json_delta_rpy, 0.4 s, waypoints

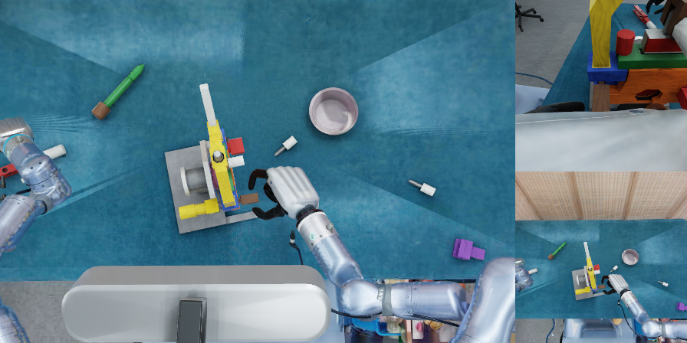R 346 -24 153, -17 82 -55, 98 20 -1, 36, tips -17 92 118, -34 117 143, -35 76 91, -47 74 74, -61 70 60. L 451 480 52, -22 -9 -97, 81 54 -23, 36, tips 10 93 121, 30 119 147, 31 83 91, 43 84 73, 56 79 58. Camera 235 -33 1152, 16 0 -99, 1 -100 0

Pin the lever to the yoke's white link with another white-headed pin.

{"right": {"position": {"x": 3.3, "y": -15.1, "z": 9.7}, "grip": 0.41, "thumb": {"thumb_x": 0.3, "thumb_y": 0.4, "thumb_z": -0.7}}, "left": {"position": {"x": 0.1, "y": -0.2, "z": 0.0}, "grip": 0.41, "thumb": {"thumb_x": -0.2, "thumb_y": 0.4, "thumb_z": -0.7}, "index": {"index_x": 0.0, "index_y": -0.4, "index_z": -0.1}}}
